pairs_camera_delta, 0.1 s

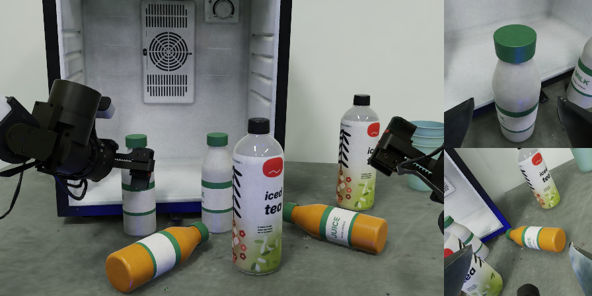R 229 31 566, -11 -2 99, 86 50 11, 88. L -158 39 766, 28 20 94, 95 8 -31, 78. Camera 346, 0 -97 -25

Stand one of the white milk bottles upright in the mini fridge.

L: position x=+6 y=+2 z=+16 rotation rx=+0.2 ry=+0.5 rz=-0.3 grip=-1
